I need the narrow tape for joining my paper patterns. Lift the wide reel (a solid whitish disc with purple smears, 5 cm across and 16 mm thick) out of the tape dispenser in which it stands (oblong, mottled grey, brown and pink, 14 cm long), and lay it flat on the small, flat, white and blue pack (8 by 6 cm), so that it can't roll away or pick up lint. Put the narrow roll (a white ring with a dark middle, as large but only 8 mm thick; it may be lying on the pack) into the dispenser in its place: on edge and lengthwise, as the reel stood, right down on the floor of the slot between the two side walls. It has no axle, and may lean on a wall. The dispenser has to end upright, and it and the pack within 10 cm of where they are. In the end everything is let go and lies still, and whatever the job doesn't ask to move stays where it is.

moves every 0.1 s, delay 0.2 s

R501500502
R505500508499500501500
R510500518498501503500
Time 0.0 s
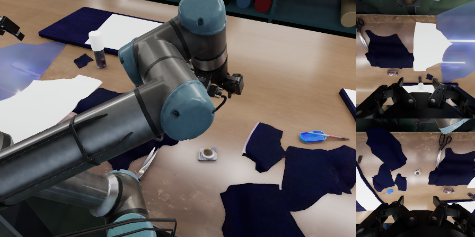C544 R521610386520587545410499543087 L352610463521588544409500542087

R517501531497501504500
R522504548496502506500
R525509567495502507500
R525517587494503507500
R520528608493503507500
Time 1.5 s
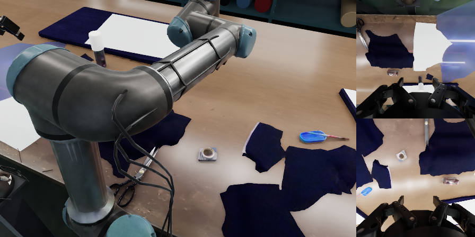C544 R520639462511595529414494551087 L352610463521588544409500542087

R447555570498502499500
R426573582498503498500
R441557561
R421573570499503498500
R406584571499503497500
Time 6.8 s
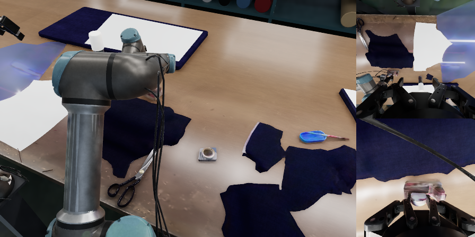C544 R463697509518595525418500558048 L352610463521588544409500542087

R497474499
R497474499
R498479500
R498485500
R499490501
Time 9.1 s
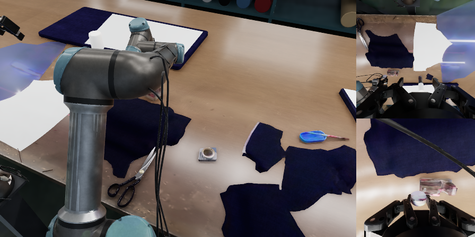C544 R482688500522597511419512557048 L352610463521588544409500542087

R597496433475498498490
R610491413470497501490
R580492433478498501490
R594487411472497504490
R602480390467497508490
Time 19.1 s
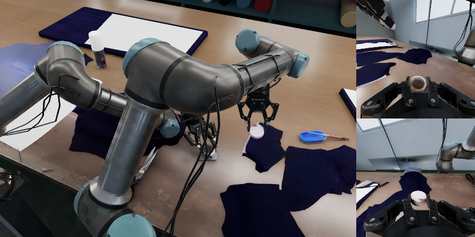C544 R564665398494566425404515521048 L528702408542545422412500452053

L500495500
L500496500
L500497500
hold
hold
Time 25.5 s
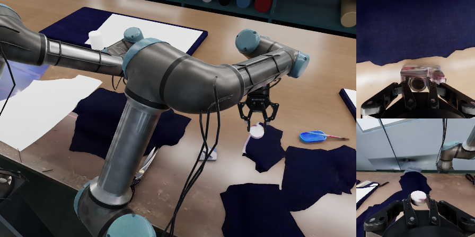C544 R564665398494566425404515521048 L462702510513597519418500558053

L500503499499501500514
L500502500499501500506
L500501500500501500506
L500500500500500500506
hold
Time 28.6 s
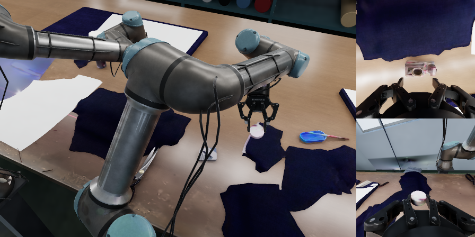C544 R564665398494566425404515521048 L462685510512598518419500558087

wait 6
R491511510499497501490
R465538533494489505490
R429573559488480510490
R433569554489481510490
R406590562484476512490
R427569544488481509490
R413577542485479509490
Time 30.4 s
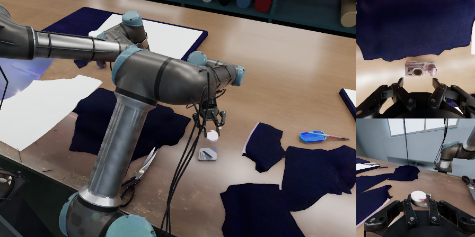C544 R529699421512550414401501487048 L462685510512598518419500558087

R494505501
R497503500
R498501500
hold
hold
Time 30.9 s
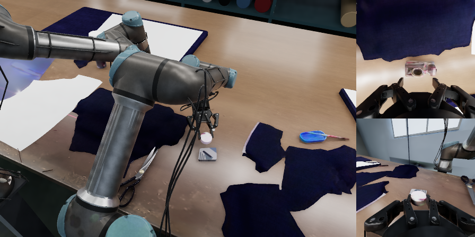C544 R526701422513549414401500485048 L462685510512598518419500558087

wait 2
R502500494
R503501489
R504502484
R504502481
R504503480
R504504479
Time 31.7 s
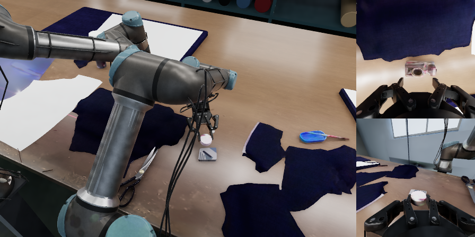C544 R526702419512548413401500486048 L462685510512598518419500558087

R504505479
R504506479
R504509481
R504511483
R503509487
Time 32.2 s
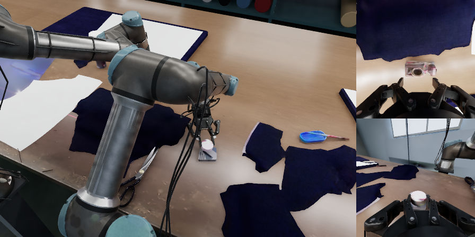C544 R526704413512548413401500486048 L462685510512598518419500558087

R503509492
R502508496
R502506498
R501505499
R501504499
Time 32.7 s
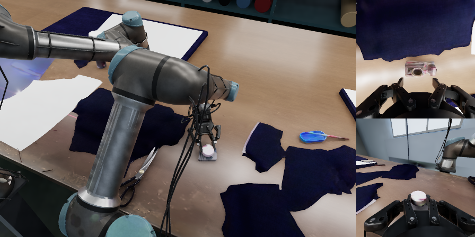C544 R527707410513548413401500486048 L462685510512598518419500558087

R501503500
R501502500500499500520
R501501500500499500520
R501500500500499500520
R500500500500500500520
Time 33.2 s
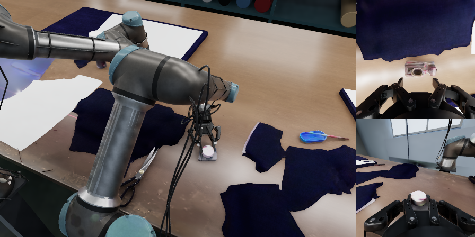C544 R527708410513549414401500485048 L462685510512598518419500558087

R500494500500500500520
R500488500500500500505
R500483500
R500478501
R500475501
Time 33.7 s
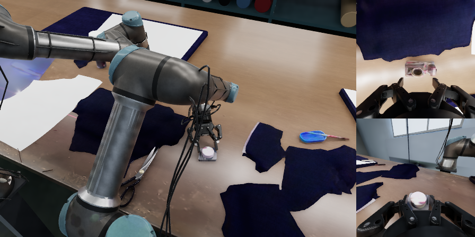C544 R527706409513548413401500485067 L462685510512598518419500558087

R500474501
R500480501
R500485501
R500491501
R500494501
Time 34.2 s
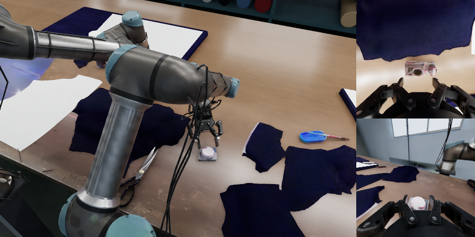C544 R527701409513548413401500485067 L462685510512598518419500558087

R500496501
R500497501
hold
hold
hold
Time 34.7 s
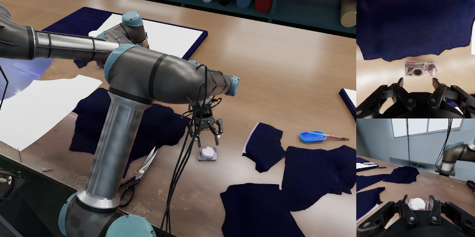C544 R527699409513548414401500485067 L462685510512598518419500558087

hold
hold
hold
hold
hold
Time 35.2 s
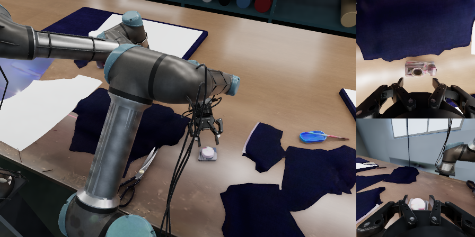C544 R527699410513549414401500485067 L462685510512598518419500558087

hold
hold
hold
hold
hold
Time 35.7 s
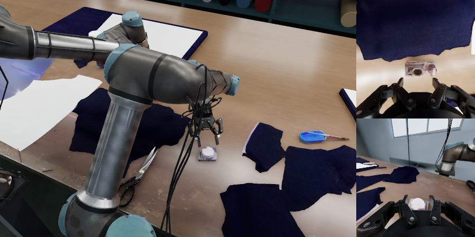C544 R527699410513549414401500485067 L462685510512598518419500558087

hold
hold
hold
hold
hold
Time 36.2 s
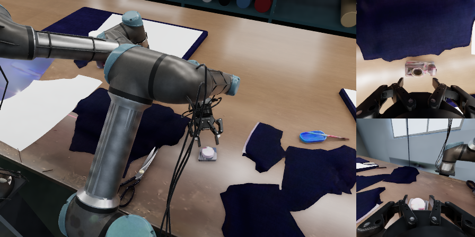C544 R527699410513549414401500485067 L462685510512598518419500558087

done
